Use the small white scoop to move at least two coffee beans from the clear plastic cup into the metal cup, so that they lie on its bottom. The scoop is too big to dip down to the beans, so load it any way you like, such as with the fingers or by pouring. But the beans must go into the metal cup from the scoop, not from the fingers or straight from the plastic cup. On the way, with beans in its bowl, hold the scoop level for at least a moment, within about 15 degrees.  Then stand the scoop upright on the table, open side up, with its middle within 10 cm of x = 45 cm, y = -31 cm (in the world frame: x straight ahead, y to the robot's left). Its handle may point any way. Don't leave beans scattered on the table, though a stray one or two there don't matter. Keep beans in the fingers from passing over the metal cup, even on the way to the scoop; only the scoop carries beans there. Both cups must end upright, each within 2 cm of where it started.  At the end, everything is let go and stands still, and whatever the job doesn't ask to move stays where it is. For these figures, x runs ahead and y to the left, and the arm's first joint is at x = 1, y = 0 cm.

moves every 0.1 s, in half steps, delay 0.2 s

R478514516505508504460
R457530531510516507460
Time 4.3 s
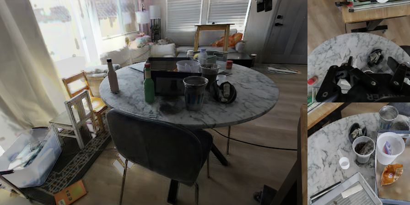C528 R601497415518597482427501432089e646412323

R459530529510514507460
R447542531508516506460
R439550535508516509460
R432556539508518509466
R432564539510520510476
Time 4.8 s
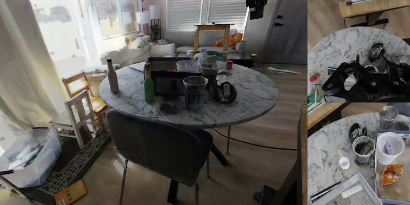C528 R596502419515598486423502436052e644412326

R433570540510520510485
R437572538510520510495
R439576535508520509500
R443578533510522510500
R446578530510522510500
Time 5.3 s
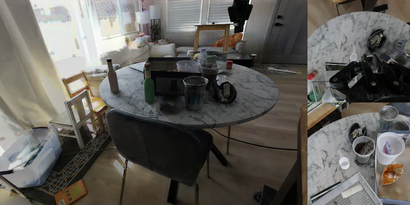C528 R585513427508599491417502445022e638413332

R450582528510520510500
R455584524510520510500
R457582521508520509500
R468562513507516508500
R473552510504510505500
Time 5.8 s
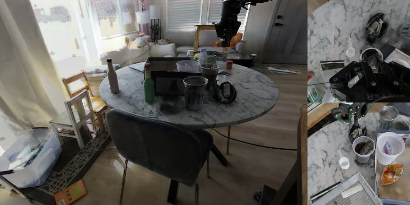C528 R577528433502600498411501455022e632415339

R477544508502506504500
R478538506
R481536506
R481532506
R482526504
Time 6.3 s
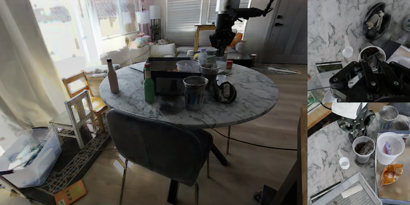C528 R574538435501600500409501458022e627417343

R482522504
R484520505
R484518505
R484516505
R484512505
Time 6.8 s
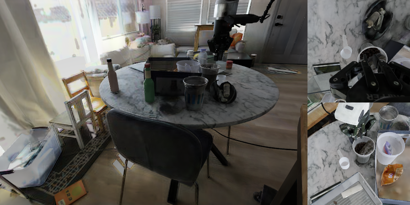C528 R573543436501600500409501458022e625419346

R485506504
R486502505
R486500505
R486500505
R486500505
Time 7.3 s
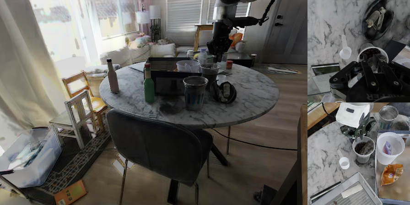C528 R572545436501600500409501458022e624419347

R489500504
R492500504
R496500502
hold
hold
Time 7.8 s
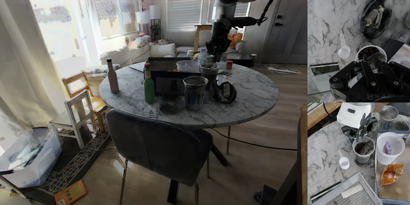C528 R571545436500600500409500459022e624420347

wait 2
R496520499500510500500
R491538498500516500500
R488550499500520500500
R490550497498518499500
R495544496498512499500
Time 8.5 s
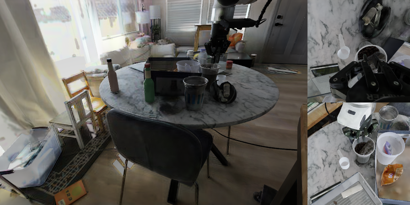C528 R570547437499600500407499464022e623420348

R498534499500506500500
R500526500
R501522498
R502520497
R504520495
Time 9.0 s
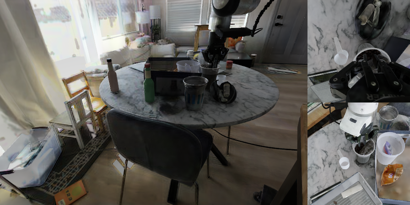C528 R569554436500600499405500470022e619423351

R504520495
R505516494
R505510494
R505506494
R505502494
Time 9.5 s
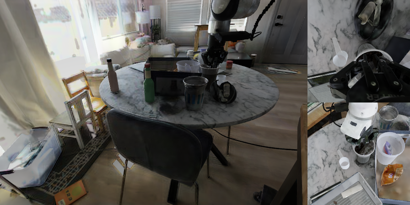C528 R569558437500600500404500470022e618424353

R505500494
R505500494
R505500494
R504498495
R502496497
R502496497
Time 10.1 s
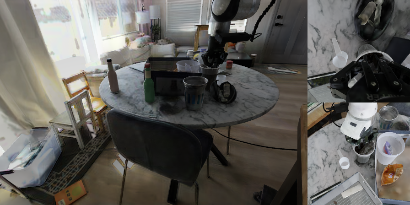C528 R569559436500600500404500470022e618424353

R501494498
R501494498
R501496498
hold
hold
hold
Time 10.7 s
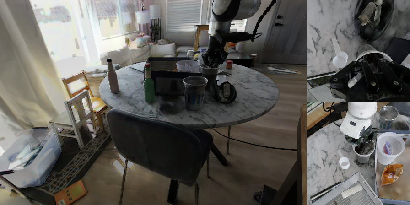C528 R569558436500600500404500470022e618424353

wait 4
R502502501
R502504501
R500504500
R500506500
R499506502
R499506502
R499506502
R498508503
R498508503
R499508504
R499510504
R499510504
R499512504
R499512504
R499512504
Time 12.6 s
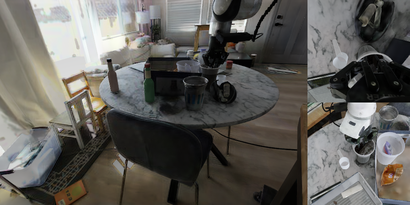C528 R569558435499600499405499470022e618424353

R499514504
R499514504
R499512504
R498508503
R498508503
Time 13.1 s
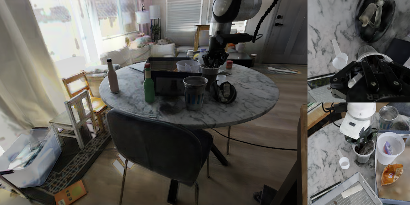C528 R569559435499600500405499470022e618424353

R498508503
R498508503
R498504503
hold
R500500503498500499478
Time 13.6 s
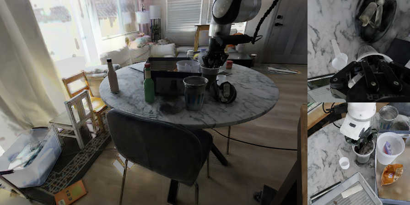C528 R569560436499600500405499470022e617424353

R500502503498500499478
R500502503498500499481
R500502500498500499490
R500502500498500499490
R501502498498500499490
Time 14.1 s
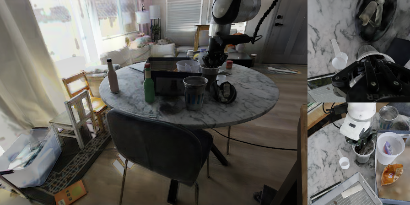C528 R569560436499600500405499470010e617424354

hold
hold
hold
hold
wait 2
R501494498
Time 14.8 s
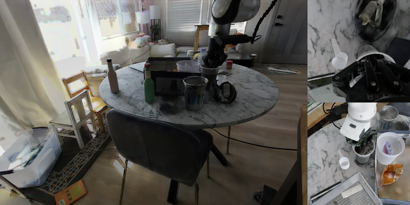C528 R569560436500600500405500470010e617425354

R501488498
R501466498
R501446498
R500416500
R500390500
R511386506510488503490
R524392511516476505490
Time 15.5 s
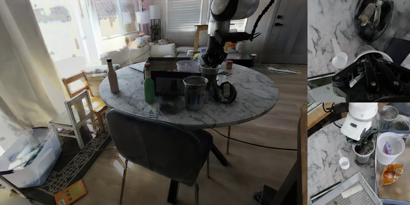C528 R569557436500600498405499470010e618424353

R543418516521462505490
R557440514522454507490
R566464519524450511490
R568480525528448513490
R565496526527446515490
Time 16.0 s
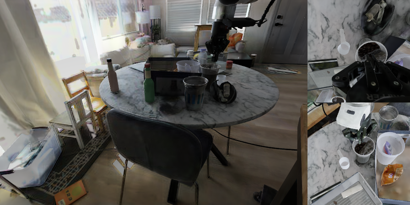C528 R571544440496600503412498453010e624420348

R561506525524446518490
R549508521523454517490
R539506518519464514490
R530506517518470513490
R521508518516472512490
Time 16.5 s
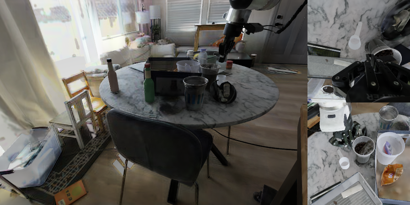C528 R582547445485598511431497428010e628419347

R517514517516472512490
R516518519517474510490
R516520519516474509490
R516520519516474509490
R513520522516474509490
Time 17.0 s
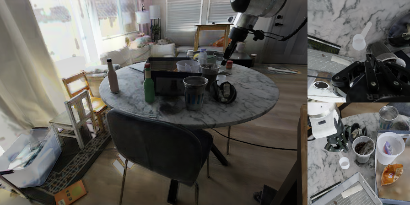C528 R585552447475596512446496416010e628420350

R511520526516474509490
R509522529514476508490
R507522530514476508490
R505512526511482506490
R503510522510484507490
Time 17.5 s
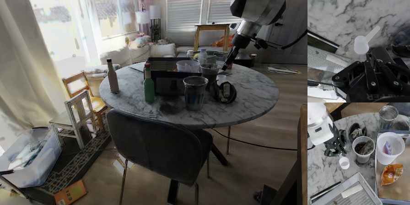C528 R587559448466593511461496408010e628422356

R500506520508484506490
R500504517507484508490
R503504517505486506490
R503502517505486506490
R503502517505488506490
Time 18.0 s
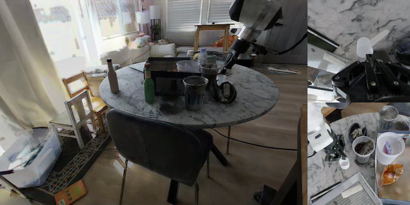C528 R587564450461592509472498404010e627425361

R503502517507488508490
R502498514506492505490
R503492512506494502490
R504488511
R503484510
